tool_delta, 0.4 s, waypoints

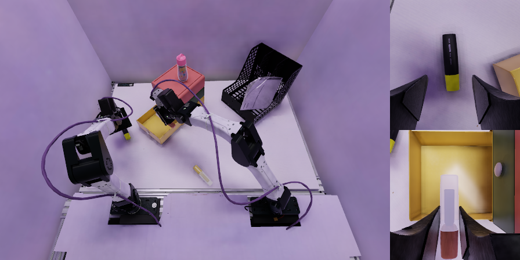R -170 712 513, -59 62 51, 66 1 75, 25. L -405 779 505, -28 77 58, 89 -1 45, 63. Camera 854, -2 85 52, 100 2 0

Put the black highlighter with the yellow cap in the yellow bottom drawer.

R480519587502503498475 L498499506505499496499
